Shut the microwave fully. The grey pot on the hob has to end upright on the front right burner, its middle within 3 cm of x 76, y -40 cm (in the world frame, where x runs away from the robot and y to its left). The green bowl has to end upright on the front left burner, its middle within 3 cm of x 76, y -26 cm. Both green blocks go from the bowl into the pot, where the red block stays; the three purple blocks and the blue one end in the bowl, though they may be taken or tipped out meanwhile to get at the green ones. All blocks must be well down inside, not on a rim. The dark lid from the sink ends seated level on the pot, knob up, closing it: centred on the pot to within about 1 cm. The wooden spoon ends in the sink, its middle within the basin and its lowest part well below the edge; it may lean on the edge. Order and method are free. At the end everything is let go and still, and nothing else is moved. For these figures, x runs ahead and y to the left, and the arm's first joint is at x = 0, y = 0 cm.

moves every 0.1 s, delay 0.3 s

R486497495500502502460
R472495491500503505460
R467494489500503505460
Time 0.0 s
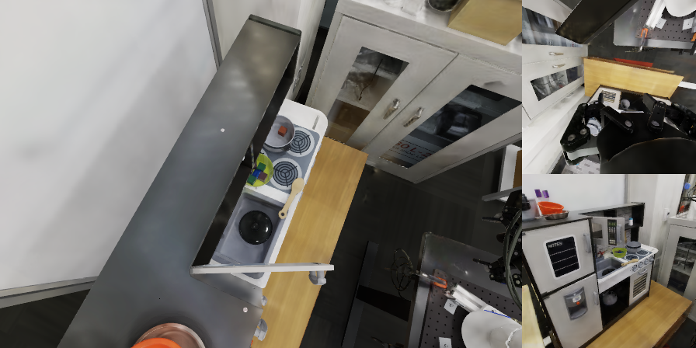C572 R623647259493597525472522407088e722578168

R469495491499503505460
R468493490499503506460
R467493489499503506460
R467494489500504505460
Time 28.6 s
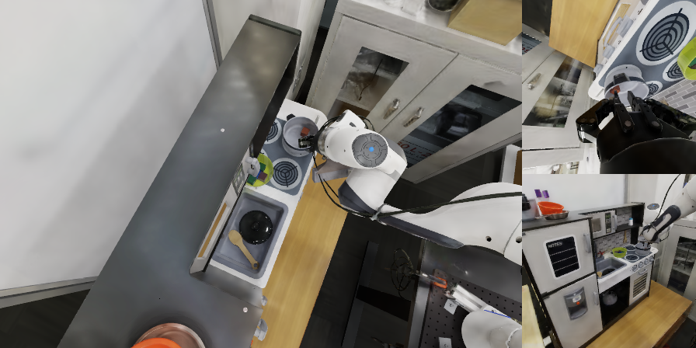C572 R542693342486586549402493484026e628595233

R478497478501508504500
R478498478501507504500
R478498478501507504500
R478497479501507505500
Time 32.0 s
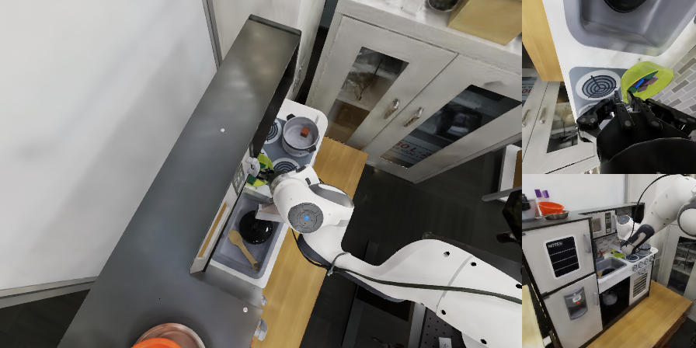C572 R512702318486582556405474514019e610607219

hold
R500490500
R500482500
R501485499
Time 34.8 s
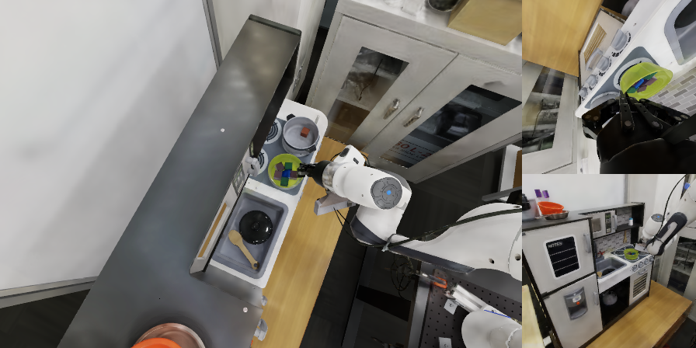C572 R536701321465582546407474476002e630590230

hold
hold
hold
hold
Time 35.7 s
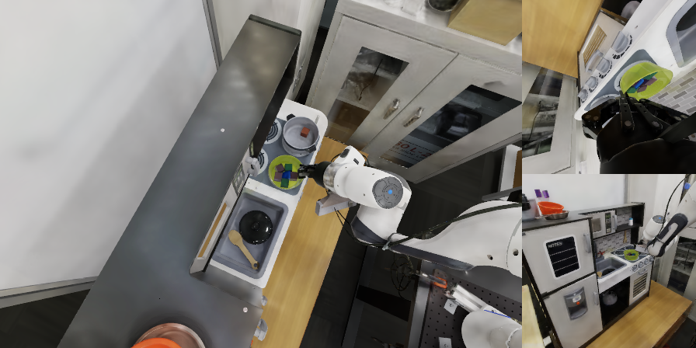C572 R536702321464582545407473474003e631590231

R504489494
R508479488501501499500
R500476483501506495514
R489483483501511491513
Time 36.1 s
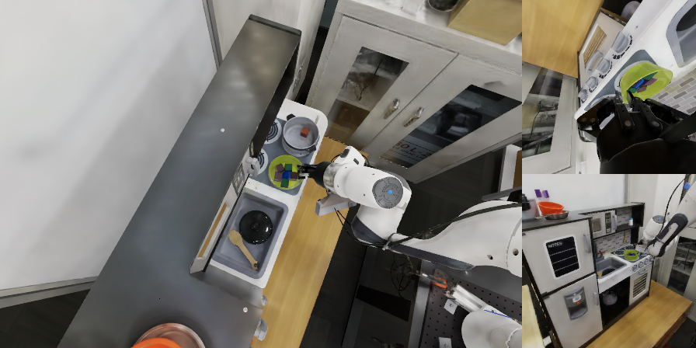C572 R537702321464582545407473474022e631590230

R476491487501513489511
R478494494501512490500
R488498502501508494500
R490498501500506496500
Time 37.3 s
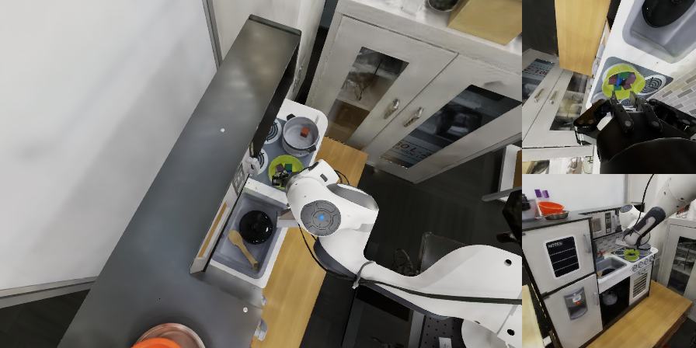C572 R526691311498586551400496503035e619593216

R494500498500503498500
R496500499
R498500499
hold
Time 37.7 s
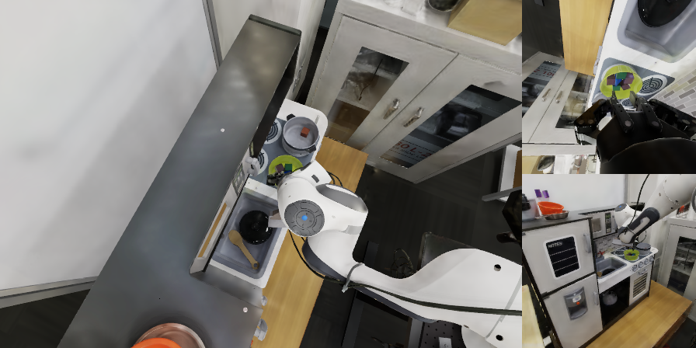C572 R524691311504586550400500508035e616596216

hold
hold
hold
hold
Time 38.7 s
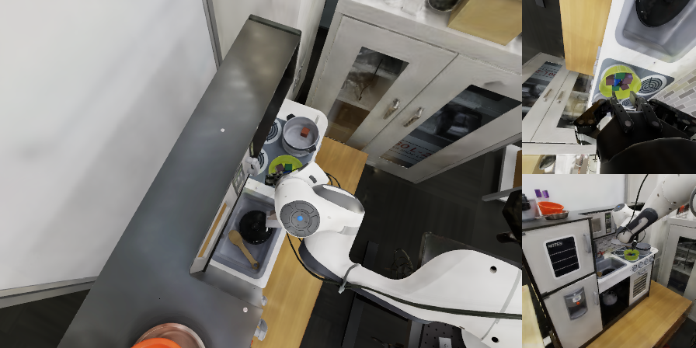C572 R523691310505587549400500509035e615597216

R498517498497501500500
R499513499
R500511500
R499512500
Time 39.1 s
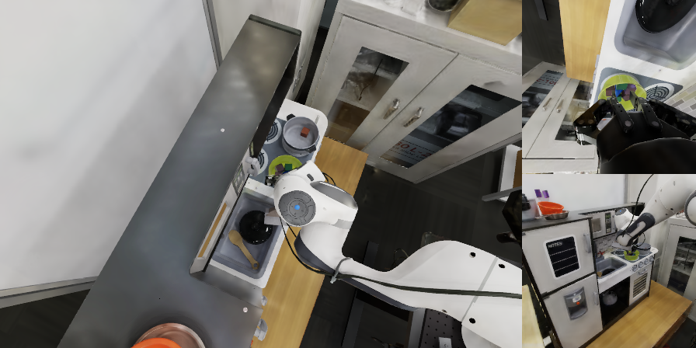C572 R523701310505590543401500512035e613602219

R499507500
R500502500
R501501500499500500465
R501501499499500500465
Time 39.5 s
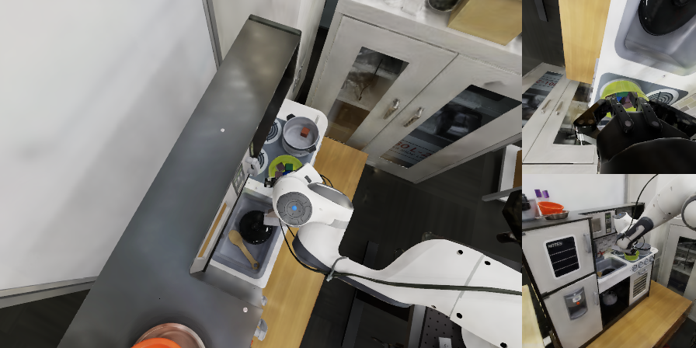C572 R523706310505590543401500512035e612604220

R501501499499500500467
R501501499500500500475
R501489499500500500475
R501476499500500500475
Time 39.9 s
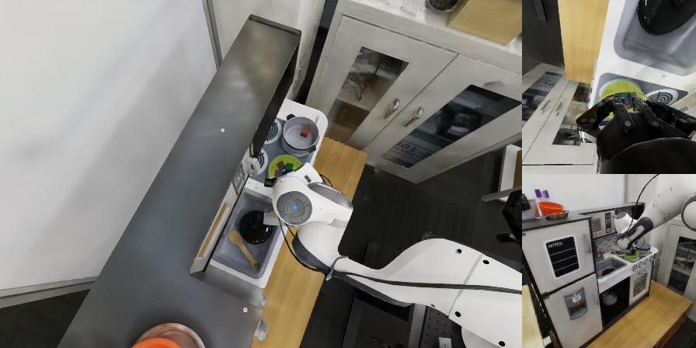C572 R523706310505590542401500512025e612604220

R501466499
R501467499
R500485500
R500497501
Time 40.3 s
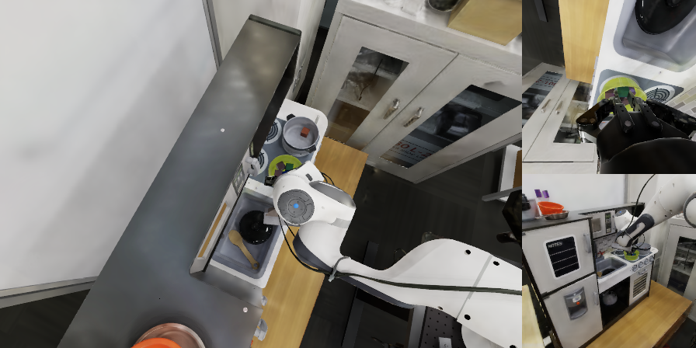C572 R523700310505591542401500512025e613602219

hold
hold
R499497501
R499498501
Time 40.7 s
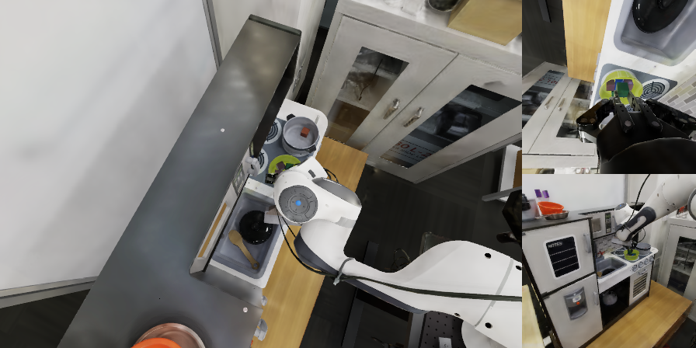C572 R523694310505591542401500512025e615599219

hold
hold
hold
R501489506500497500490
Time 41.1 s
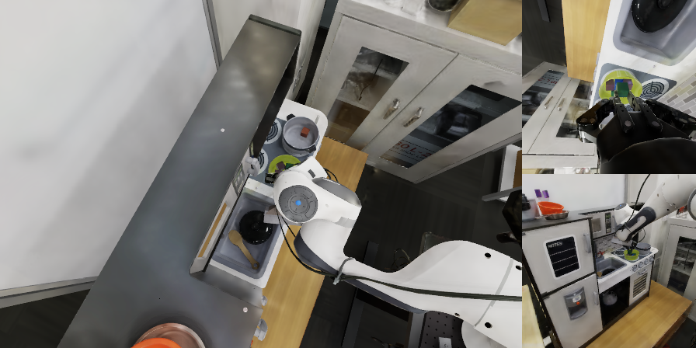C572 R523694310505591542401500512025e615599219

R502479512500493500490
R505482523500488500490
R505495528499484500490
R505506532499483501490
R504503532499483501490
R503499530499482500490
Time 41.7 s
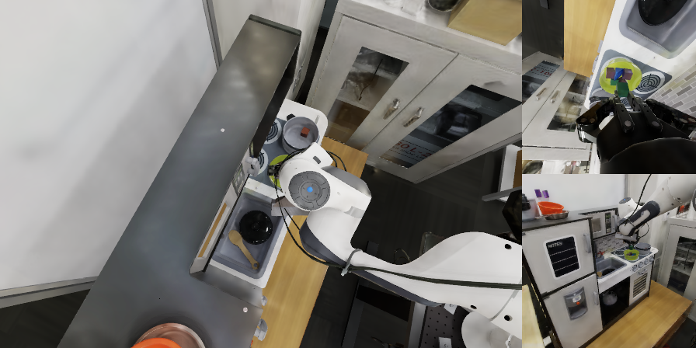C572 R524687317500590543400501499025e618597222

R502500529499482500490
R502502531499483501490
R503502531499483501490
R503501531499482501490
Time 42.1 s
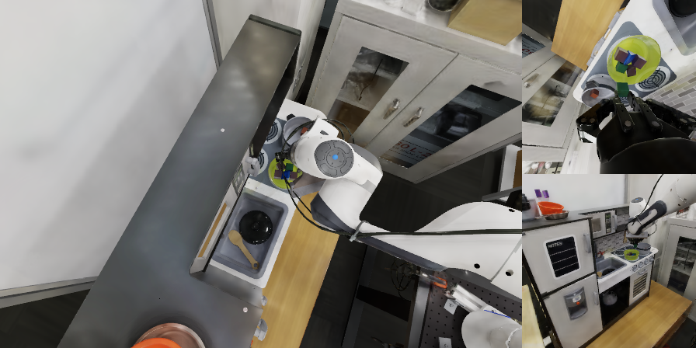C572 R527688331489590541404501473025e622599230

R502500530499482501490
R502501531499482501490
R502502530499483500490
R501512523499487500490
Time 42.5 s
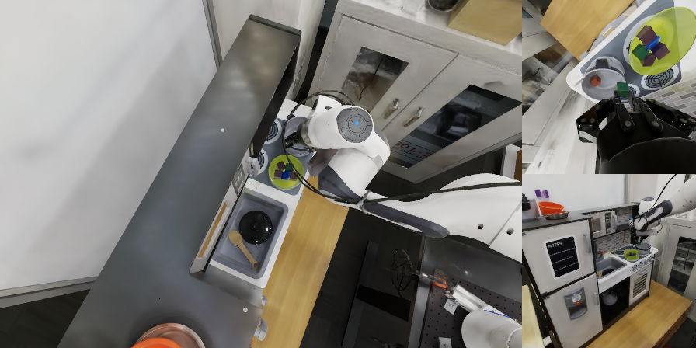C572 R529688344479591537414501449025e627604240

R499520515499491500490
R497517505500495501490
R497512502
R499512499
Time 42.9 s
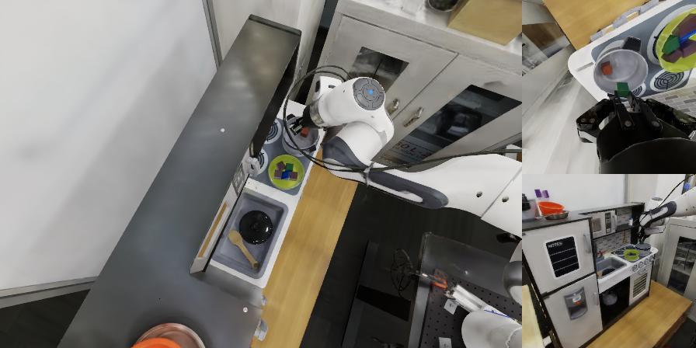C572 R531691355472591531427501431025e630613249

R499516498
R498515500
R499508500
R499505500
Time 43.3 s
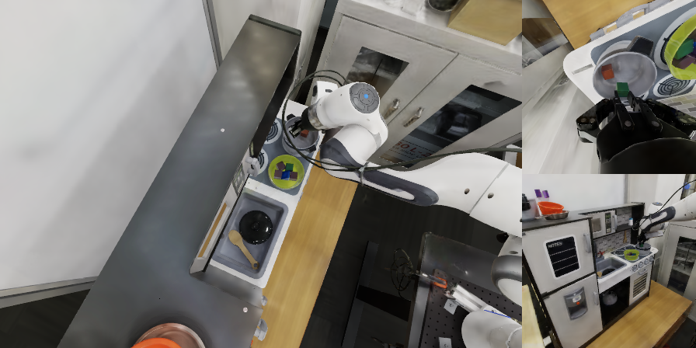C572 R531698356470591530429500429025e629618251

R499506500
R499508500
R499508500
R499507500
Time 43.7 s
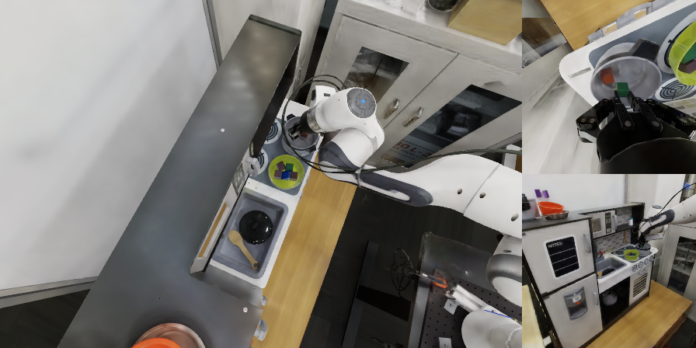C572 R531701356470591530429500429025e629620251

R499505500
R499502501
R500500501
hold
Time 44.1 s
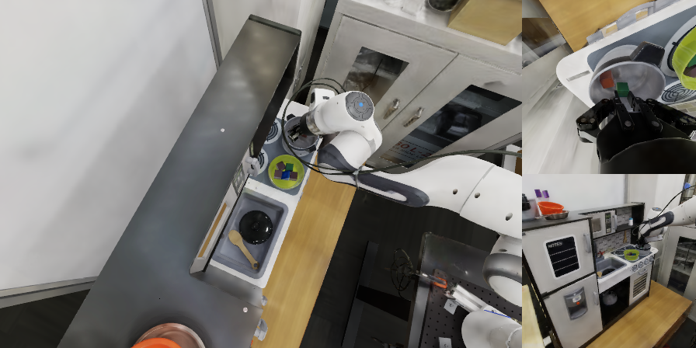C572 R530705356470591530429500429025e629621252

hold
hold
hold
R499500499499500500514
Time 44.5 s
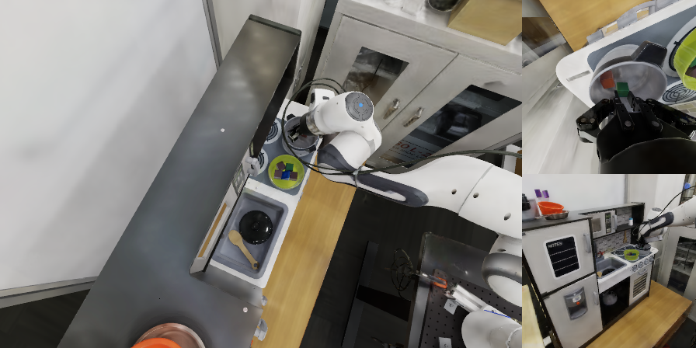C572 R530705356470590530429500429025e629621252

R500500499500500500512
R499500500500500500512
R500500500500500500507
R502483498
R504467495
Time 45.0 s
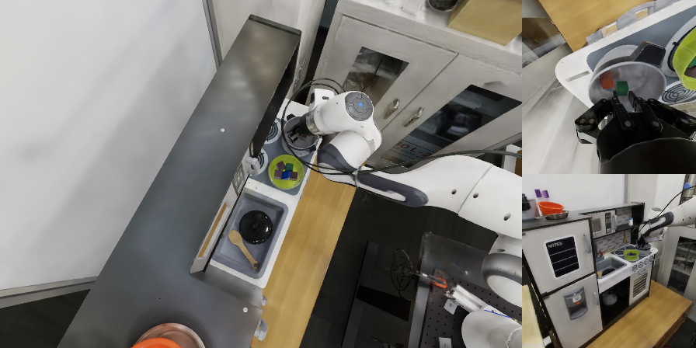C572 R530705356470591530429500429033e629621252

R502465481498493499500
R497477470497486498500
R492493465497482499500
R492498466497481499500
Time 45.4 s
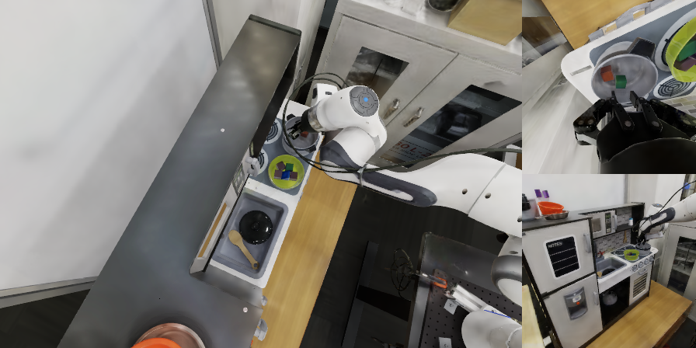C572 R531696355470591530431500428037e630616251

R491498464497481499500
R491496467497482499500
R495498479498489500500
R497499484498491500500
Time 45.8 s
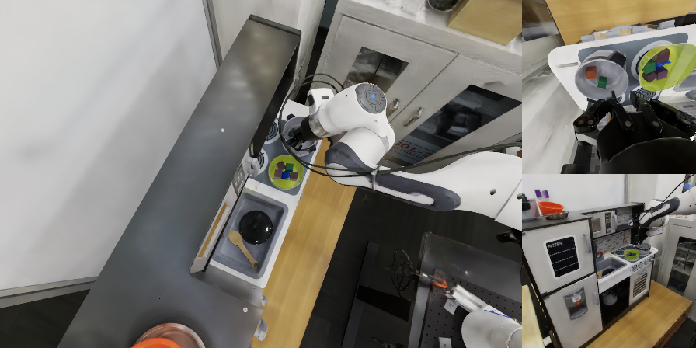C572 R527692341466592518452499413037e633608249

R497499483499490499500
R494497479499490499500
R495497484499492499500
R498499488499494499500
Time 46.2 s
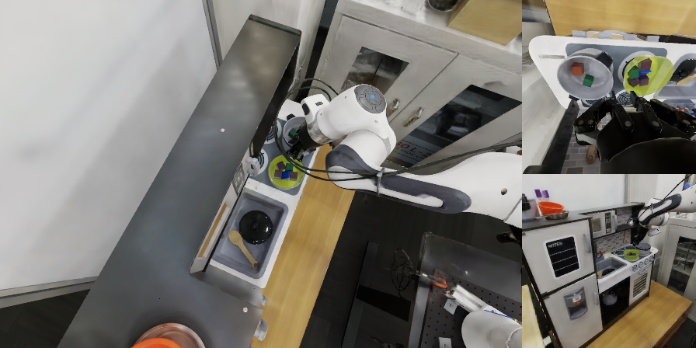C572 R525692332464593509468497405037e635605248

R499500491499495500500
R498499492499495500500
R498499492499496500500
R498498492499496499500
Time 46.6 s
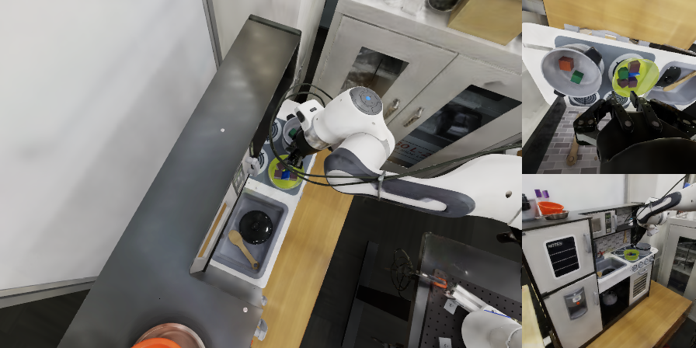C572 R523691326465594504479496402037e635604248

R498499492500496500500
R499499494500497500500
R499499497
hold
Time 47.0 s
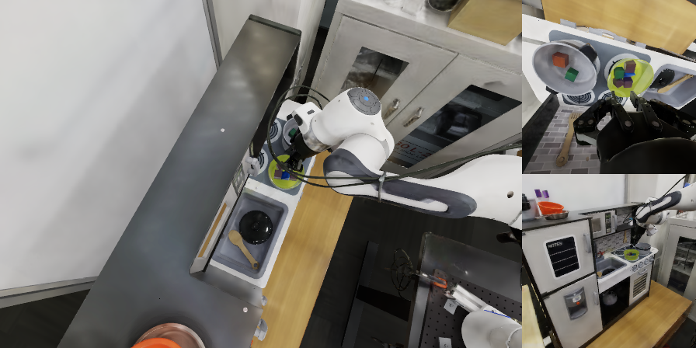C572 R522691323465594501485495401037e635604248

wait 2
R501510500501499500500
R501520501503498501500
R500527503504499502500
R500525502503499502500
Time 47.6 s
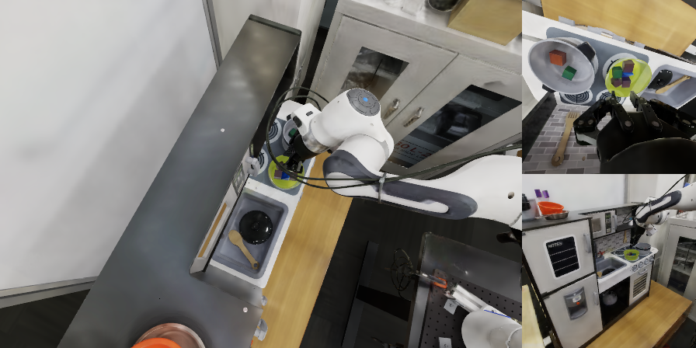C572 R522691322465594500487496401037e635604248

R500517501
R500513501
R500512501
R499513501
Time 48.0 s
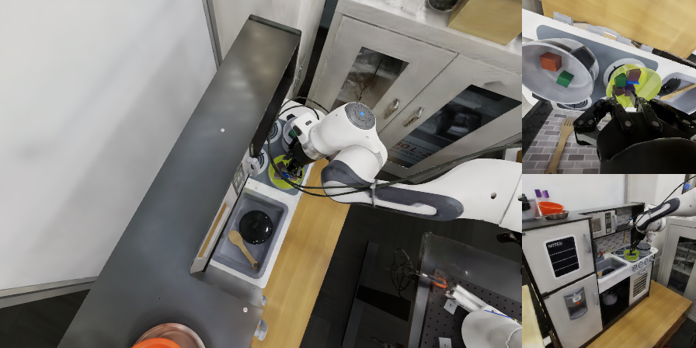C572 R522701322463593503489499401037e635606249

R499508501
R499503501
R500500501501500499463
R500500501501500499463
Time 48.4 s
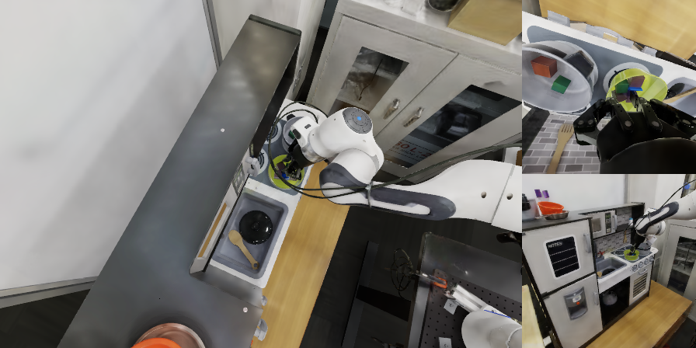C572 R522705322463593503489499401037e634608250

R500501500500500499465
R500501500500500500475
R501488500500500500475
R500476500500500500475
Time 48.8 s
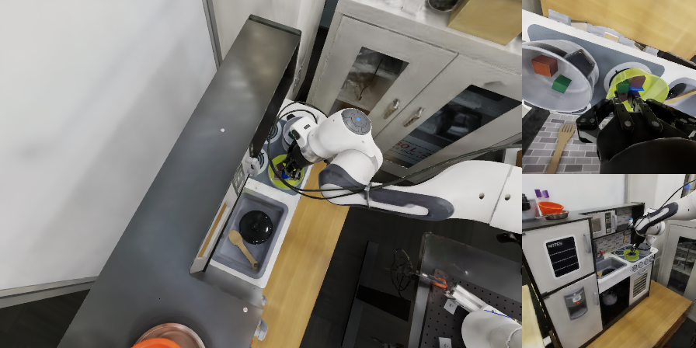C572 R522705322463593504489500401025e634608250

R501466499
R500466498
R500483499
R500496499
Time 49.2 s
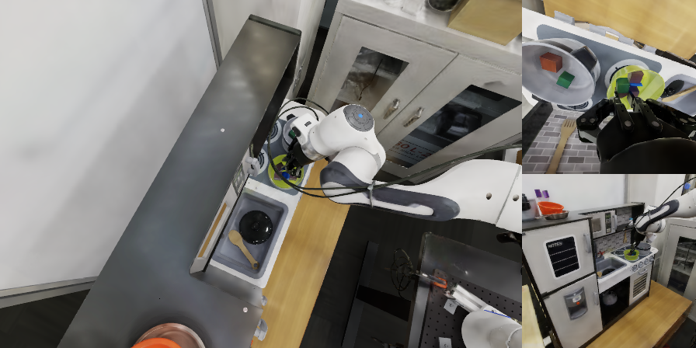C572 R522700323464593504489500401024e634606249

R499502499
hold
R499498500
R499498500
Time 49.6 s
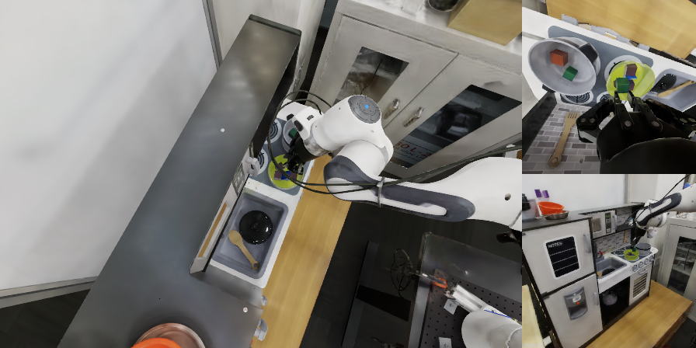C572 R522694322464593504489499401024e635603248

hold
hold
hold
hold
R503490504
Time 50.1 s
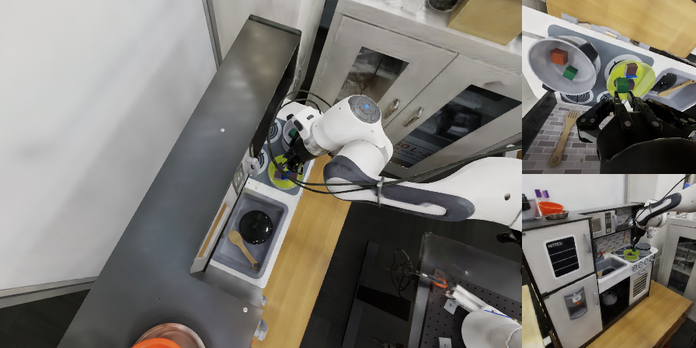C572 R522693323464593504489500401024e635603248

R505479509500501501490
R511482520499502501490
R514494526498502501490
R514504531498503501490
R512502530498503501490
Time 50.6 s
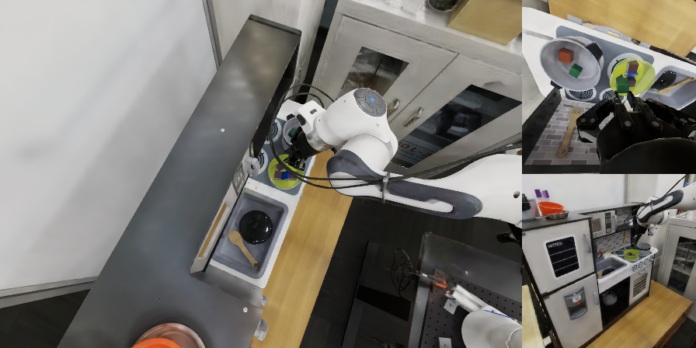C572 R523688326463593504488499401024e637603248

R512498528498502501490
R513498529498502501490
R511510526499502501490
R507518519499502501490
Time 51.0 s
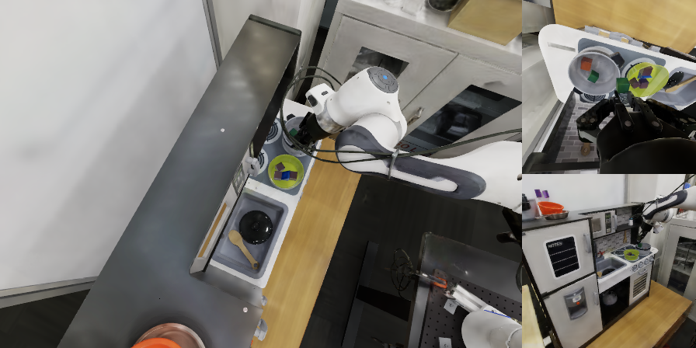C572 R530688337461592503484496401024e638607252

R502514509
R500513504
R500513500
R499517500
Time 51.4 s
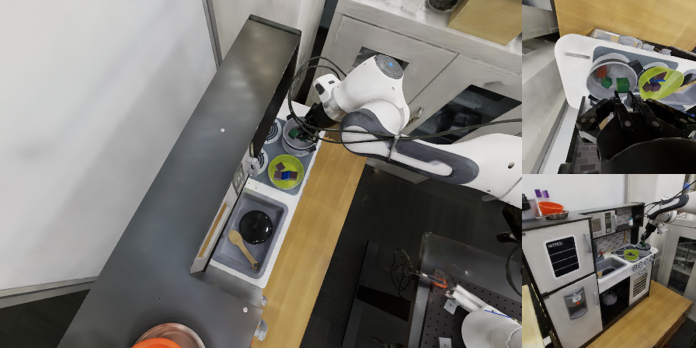C572 R534692347460592502481494402024e638614256

R499515502
R499508501
R499506501
R500507501
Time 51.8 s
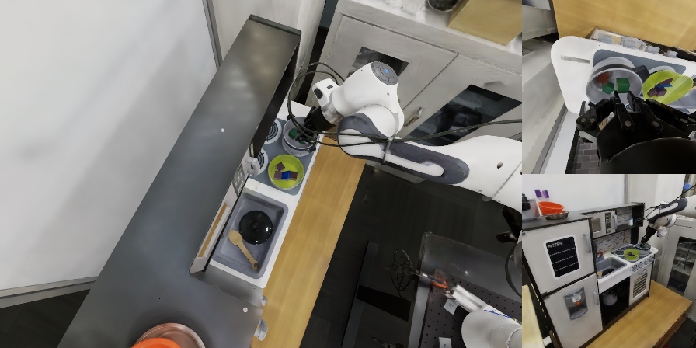C572 R534698347460591502481494402024e638617257

R500508501
R499508501
R499508501
R499506501
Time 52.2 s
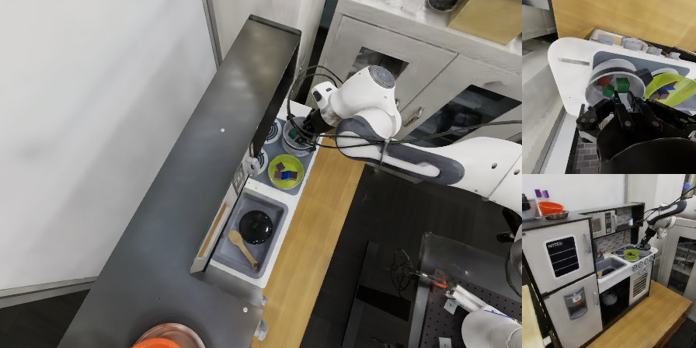C572 R534700347460592502481494402024e638618257

R500503501
hold
hold
hold
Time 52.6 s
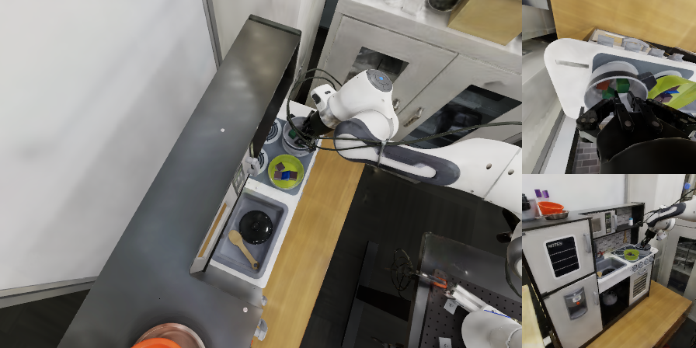C572 R534703347460591502481494402024e638619257

R500500501501500500514
R500500500501500500509
R500500499500500500509
hold
R502484499
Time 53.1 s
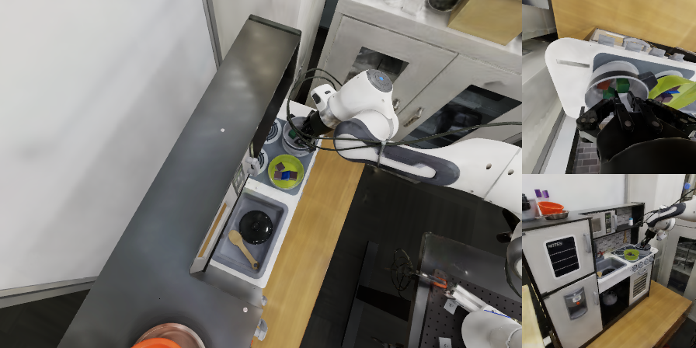C572 R534703347460591503481494402027e638619257

R504469497
R500468485500502499512
R494480473500503500512
R486496467501504500511
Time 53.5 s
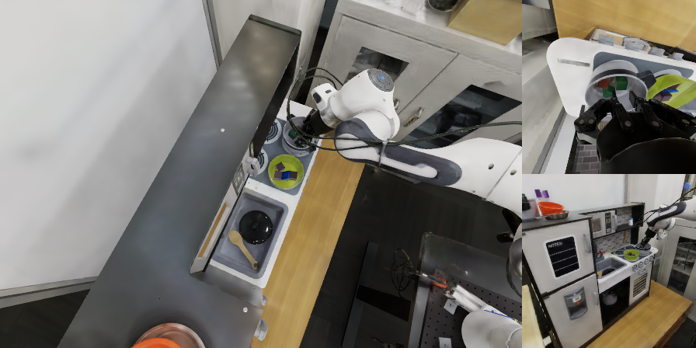C572 R534699347459591503481495402033e638617256

R486498468501505500500
R488497470501505500500
R487498469501504500500
R487501469501504500500
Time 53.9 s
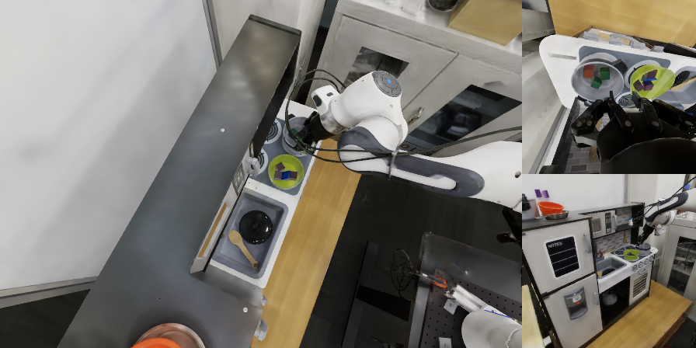C572 R531691337460591505476495403045e639605251

R487502470502505500500
R487502470502505500500
R487503469501504500500
R487504470501504500500
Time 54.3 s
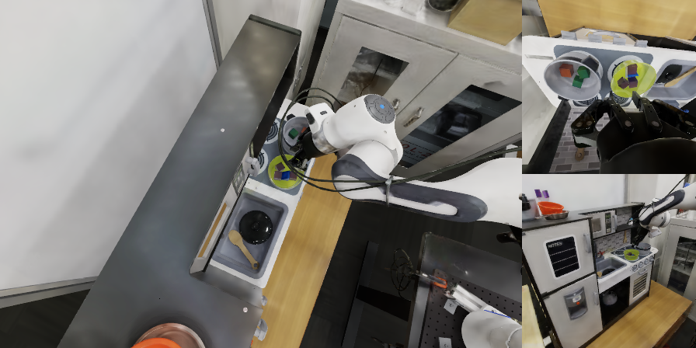C572 R525691324460591508470495405046e637598245

R487505471502505499500
R487505469502505499500
R486505468501504500500
R488507471501504500500
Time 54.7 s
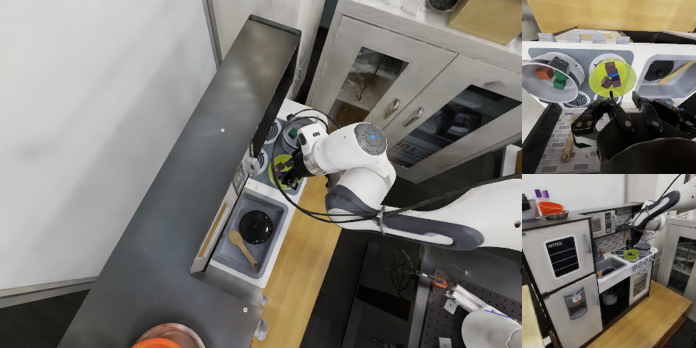C572 R519692311461591512464496407046e634594239

R488508472502504500500
R486509470502504500500
R486509469501504500500
R488510472501505500500
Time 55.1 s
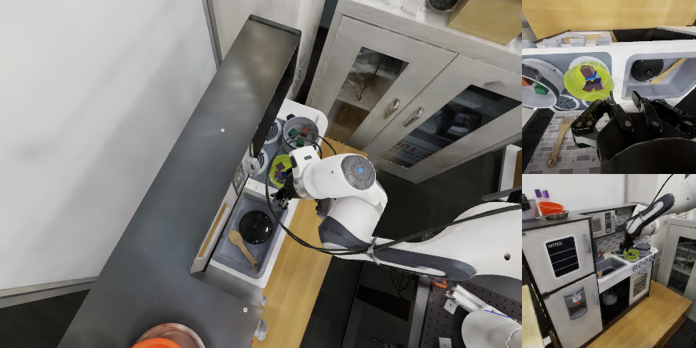C572 R513695298462591515458497409046e630592232

R487510473502504500500
R492507483
R493507486501502500500
R494507488500503500500
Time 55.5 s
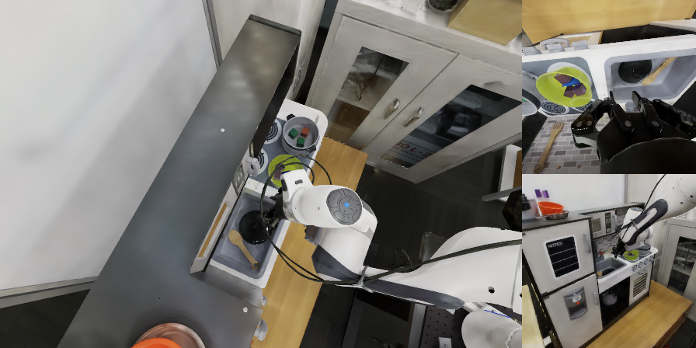C572 R507698286463591518452498412046e626591226

R491508481
R492506486501501500500
R496504494
R496504494501501500500
